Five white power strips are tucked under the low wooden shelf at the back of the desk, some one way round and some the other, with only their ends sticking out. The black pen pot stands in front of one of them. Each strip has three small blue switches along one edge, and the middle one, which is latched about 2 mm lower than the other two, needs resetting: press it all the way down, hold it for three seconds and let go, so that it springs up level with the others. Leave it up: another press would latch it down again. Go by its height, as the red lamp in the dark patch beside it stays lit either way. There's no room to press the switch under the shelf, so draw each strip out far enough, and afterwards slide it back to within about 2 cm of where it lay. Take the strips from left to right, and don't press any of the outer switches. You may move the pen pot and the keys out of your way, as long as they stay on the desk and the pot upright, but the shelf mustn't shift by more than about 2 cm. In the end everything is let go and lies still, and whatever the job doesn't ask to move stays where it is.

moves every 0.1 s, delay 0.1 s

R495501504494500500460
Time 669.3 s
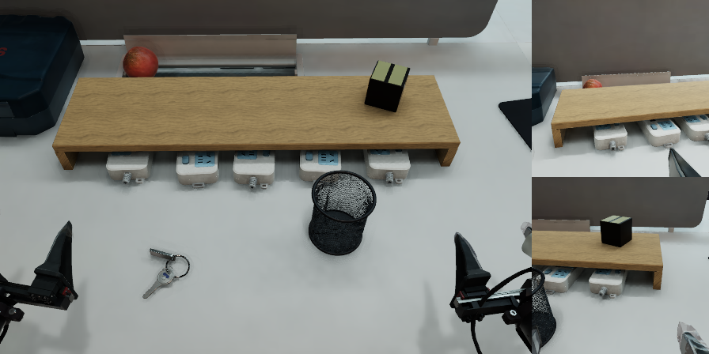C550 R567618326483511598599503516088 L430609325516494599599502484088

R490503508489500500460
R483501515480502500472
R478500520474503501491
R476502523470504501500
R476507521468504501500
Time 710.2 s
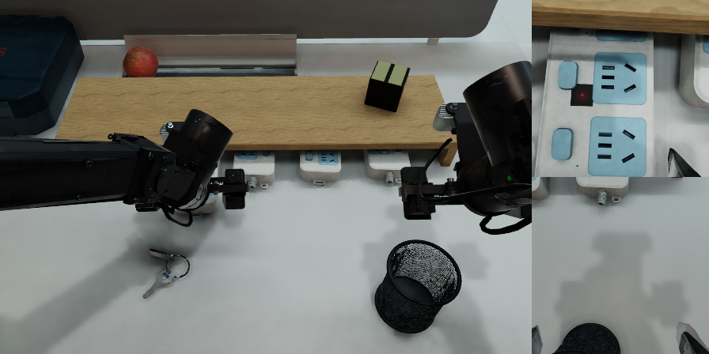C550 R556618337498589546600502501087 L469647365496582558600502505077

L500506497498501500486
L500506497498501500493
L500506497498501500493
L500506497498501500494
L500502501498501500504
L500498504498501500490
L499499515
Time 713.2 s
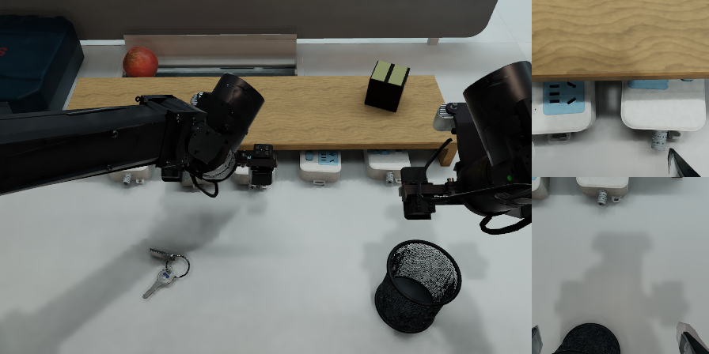C550 R556618337498589546600502501087 L485638370501582557600502495087

L521504496499500501500
L509501498
L503500500
hold
hold
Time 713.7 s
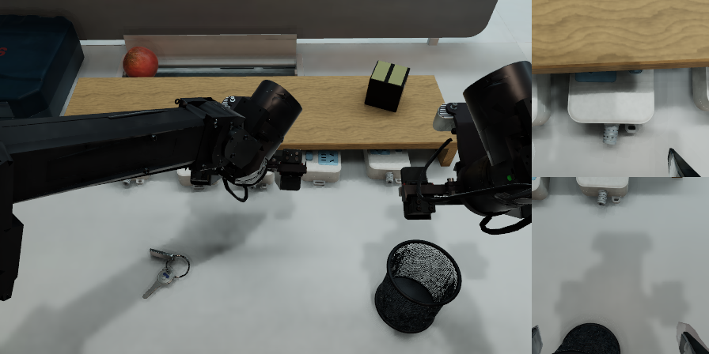C550 R556618337498589546600502501087 L490639369500582557600503495087

hold
hold
L503505504
L506510509
L506518518
L504522526
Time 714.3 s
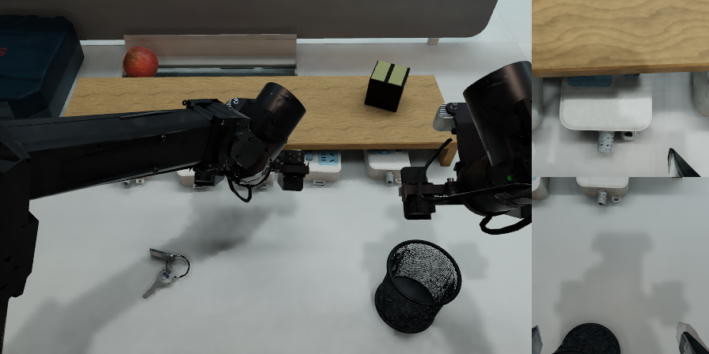C550 R556618337498589546600502501087 L492643372499583556600504496087

L502518524
L503513517
L504505509500502498475
L505501503500503498475
L503499501500502499486
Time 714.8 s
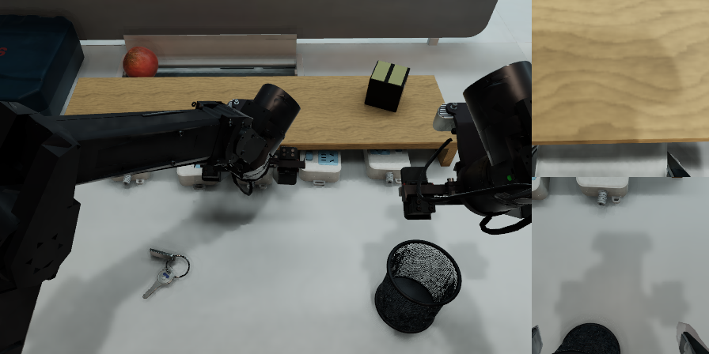C550 R556618337498589546600502501087 L491649379499583556600503497070

L503499500500501499493
L503499500500501499493
L503499500500501499493
L502499494
L501499487
L500499474
L499499464
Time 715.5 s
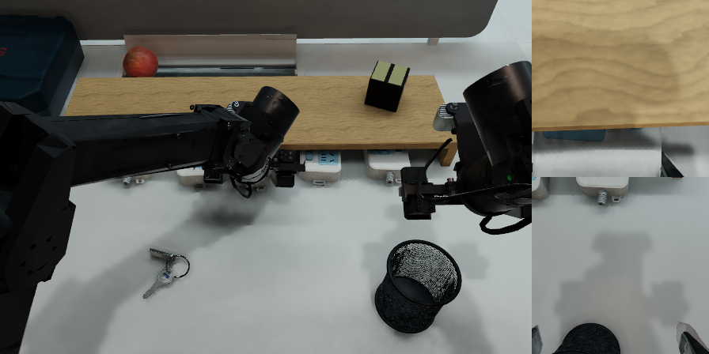C550 R556618337498589546600502501087 L491649375500583556600503496070

L499499462
L499499465
L498498475
L498498483
L498498493
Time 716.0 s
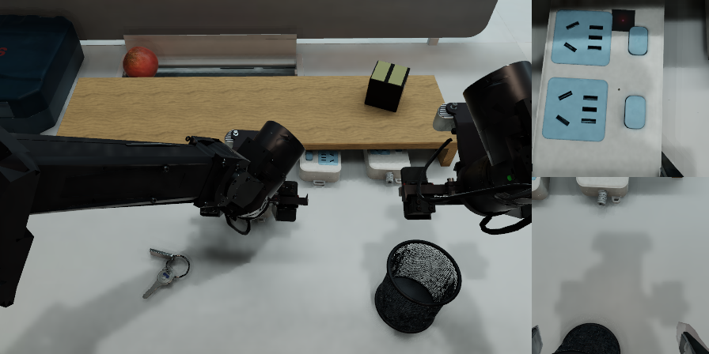C550 R556618337498589546600502501087 L491649361501583555600502495070

L498498498
L498497499
L498497499
L498498500
L498498500
L498498500
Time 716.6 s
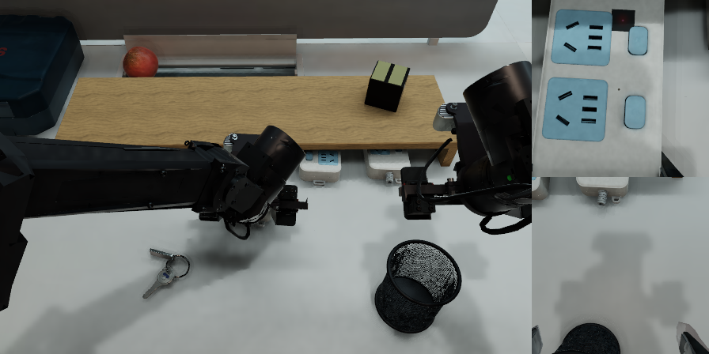C550 R556618337498589546600502501087 L491649360501583555600502495070

L499498501
L499498501
L499498501
L499498501
L500498501
L500498501
L500498501
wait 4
L501500501501500500514
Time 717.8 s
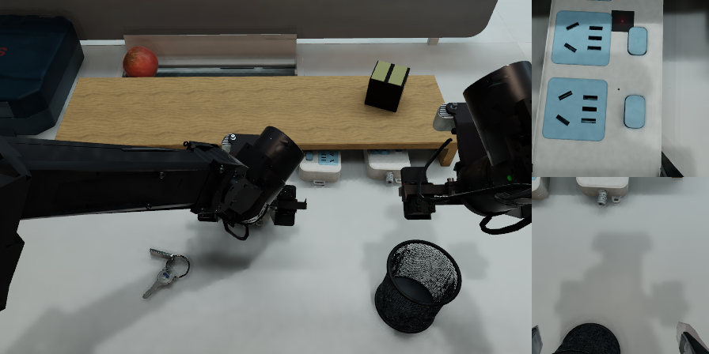C550 R556618337498589546600502501087 L491649360500583556600503496070

L501500501501500500513
L501501499500501500508
L501504497
L501504497
L501504497
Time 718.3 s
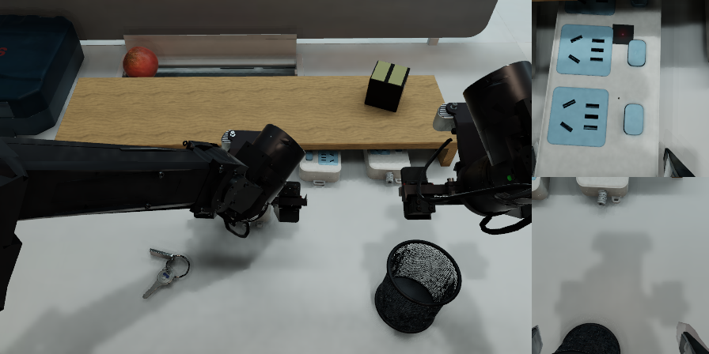C550 R556618337498589546600502501087 L491648361500581558600503497082

L500494497
L500484498
L501478502
L503477507
L506487518499500500460
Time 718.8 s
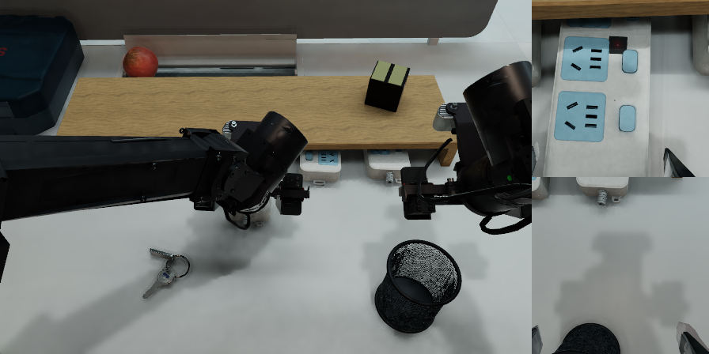C550 R556618337498589546600502501087 L492641362501582557600502496082

L509495528499500500460
L510505532498500501460
L509509532498500502460
L507511522499501501464
L504512513499501501481
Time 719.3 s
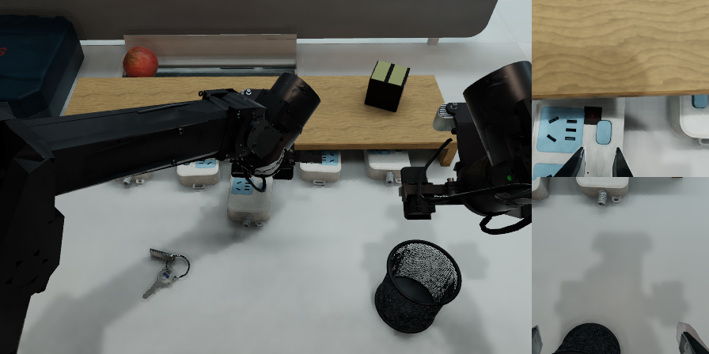C550 R556618337498589546600502501087 L496641376501582557600502496001

L502511506
L502511502
L502510501
L501511501
L500508501
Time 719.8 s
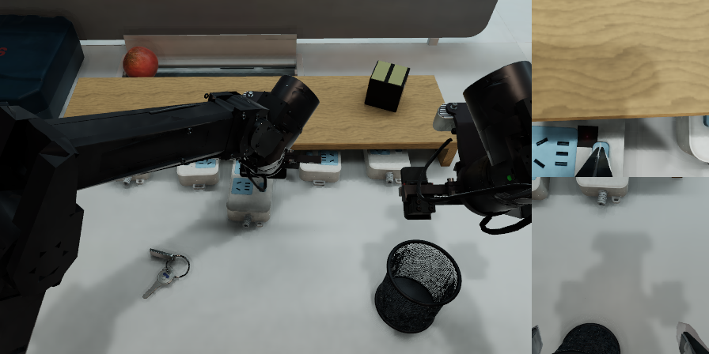C550 R556618337498589546600502501087 L497644378501582557600502496000

L500507500
L499507499
L499507499
L499507499
L499507499
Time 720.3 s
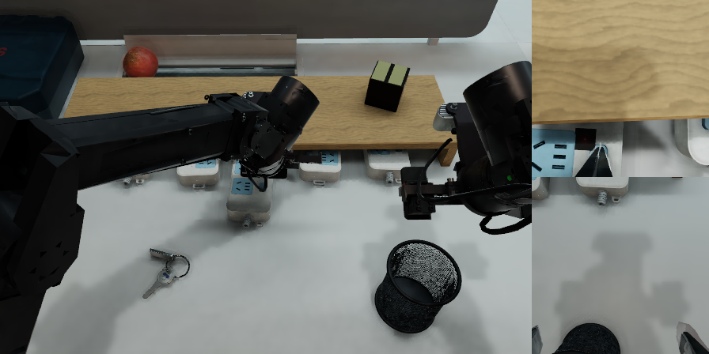C550 R556618337498589546600502501087 L497644378501582558600502496000

L500506499
L500506498
L499506498
L499505498
L500505498
L500505497
L499505497
L499505498
L499505498
L500505497
L500505497
L500505498
L499505498
L499505498
L500505497
L500505497
L499505498
L499505498
L500505497
L500505497
L500505497
L499505498
L499505498
L500505497
L500505497
L500505498
L499505498
L499505497
L500505497
L500505497
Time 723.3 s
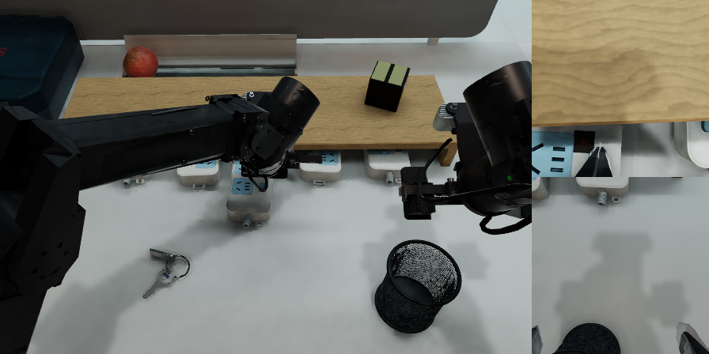C550 R556618337498589546600502501087 L497644378501581558600502496000

L499505497
L499505497
L500505497
L500505497
L499505497
L499505498
L499505497
L499495496
L499485496
L495484486498500501540
L492483479500499500540
L490485470502499499540
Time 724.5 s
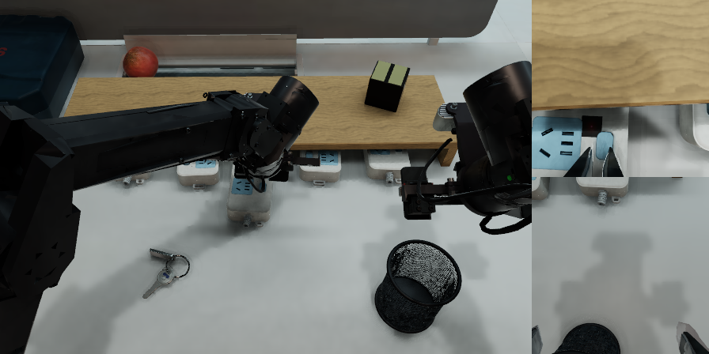C550 R556618337498589546600502501087 L495643373499584554600504495031

L489486466503499498540
L491487474504499498540
L493488482504498498529
L496490492504498498513
L497490497504498498500
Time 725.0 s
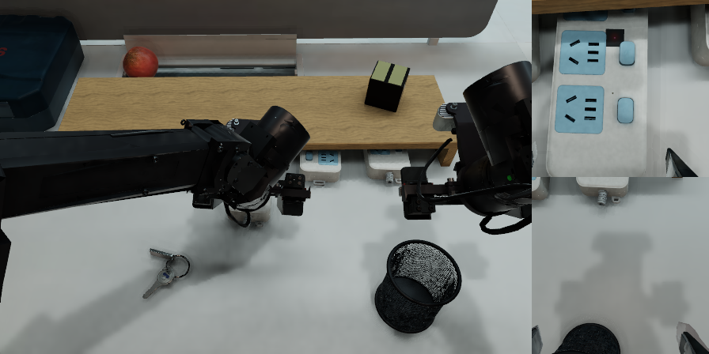C550 R556618337498589546600502501087 L491643358500585553600504494087

L500489502504498498500
L501488504504498498500
L501488504504498498500
L500488505504498499500
L500489505504499499500
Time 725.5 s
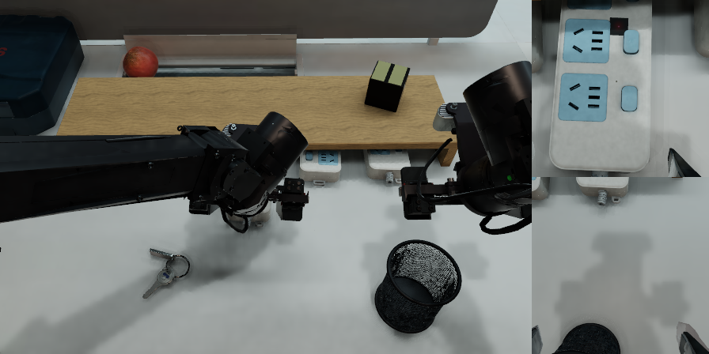C550 R556618337498589546600502501087 L491643358500584554600504494088

L500489505504499499500
L501491504503499499500
L501495502
L501497501
hold
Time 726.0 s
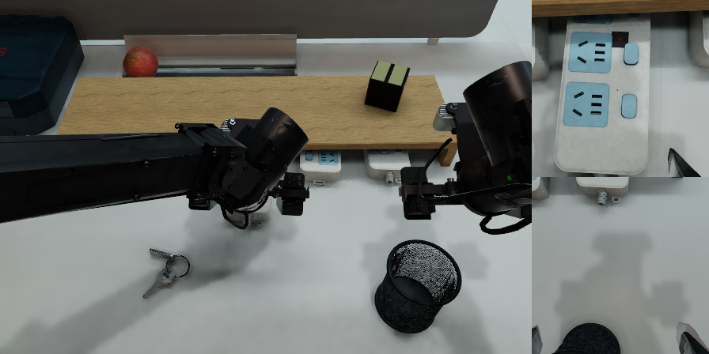C550 R556618337498589546600502501087 L491640359500583556600503495088

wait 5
L499506501500501500500
L499512503
L500519503
L501523503
L501522501
